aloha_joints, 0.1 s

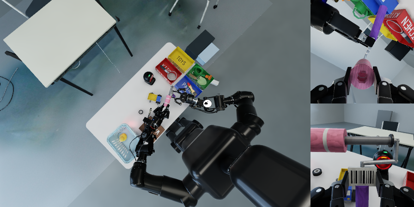R joints 9 -37 35 109 38 7 25, 399 -140 204, 88 44 -19, 46 -88 8, 46. L joints -72 29 18 -85 59 11 -32, 373 -35 253, 23 -96 -19, 71 29 -64, 37. Camera 385 66 1047, 7 -7 -100, -71 -71 0
[-1.252, 0.499, 0.306, -1.477, 1.036, 0.192, -0.562, 0.42, 0.151, -0.638, 0.610, 1.898, 0.656, 0.114, 0.437, 0.53]

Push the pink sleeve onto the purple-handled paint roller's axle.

[-1.255, 0.477, 0.300, -1.460, 1.028, 0.186, -0.551, 0.00, 0.151, -0.638, 0.610, 1.898, 0.656, 0.115, 0.437, 0.00]
